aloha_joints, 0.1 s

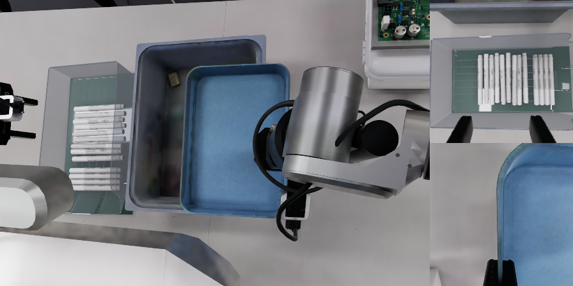R joints -52 -65 65 -132 126 -68 -12, 210 -128 193, 0 24 -97, -2 97 24, 2. L joints -23 95 -46 -93 -52 -44 13, 261 394 199, 5 -41 -91, -100 -6 -3, 57. Camera 134 -186 856, 13 26 -96, 7 -96 -26
[-0.406, 1.653, -0.799, -1.632, -0.904, -0.769, 0.230, 0.64, -0.903, -1.139, 1.134, -2.301, 2.196, -1.180, -0.212, 0.03]

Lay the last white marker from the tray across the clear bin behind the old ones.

[-0.310, 1.772, -0.777, -1.695, -0.778, -0.751, 0.319, 0.80, -0.780, -1.386, 1.121, -2.351, 2.169, -0.999, -0.316, 0.00]
